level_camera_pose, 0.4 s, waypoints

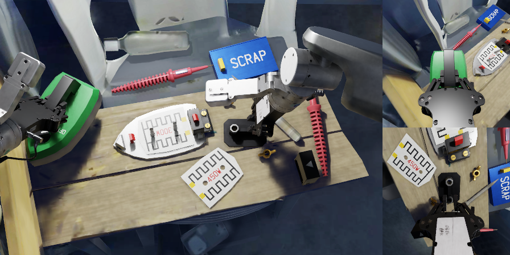R 123 997 354, -26 97 0, 0 0 100, 15. L -253 923 363, 33 71 62, 89 0 -46, 22. Camera 1119, 0 95 33, 100 0 0
R531749339474597500500500600015 L437731341533571562589500454022

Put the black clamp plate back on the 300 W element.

R528759338474597500499500600028 L437731341533571562589500454000
